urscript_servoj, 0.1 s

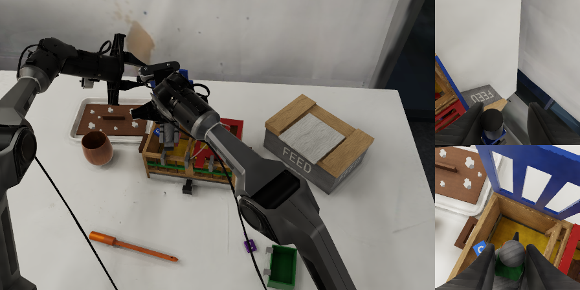R joints 39 135 -136 -16 63 30, 453 93 192, 56 20 -81, 33 -94 0, 25. L joints 0 123 -110 -56 58 -45, 548 174 221, 49 -66 -57, 73 -6 69, 36. Camera -152 -69 821, 63 5 -77, 8 -100 0
servoj([0.6823, 2.3489, -2.3808, -0.2802, 1.1036, 0.5169]) # right
rq_move(191) # right
servoj([0.0001, 2.1438, -1.9156, -0.9850, 1.0172, -0.7936]) # left
rq_move(162) # left

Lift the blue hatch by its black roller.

servoj([0.6831, 2.3460, -2.3833, -0.2933, 1.0910, 0.5188]) # right
rq_move(255) # right
servoj([-0.0067, 2.1772, -1.9830, -0.9653, 1.0460, -0.8256]) # left
rq_move(164) # left
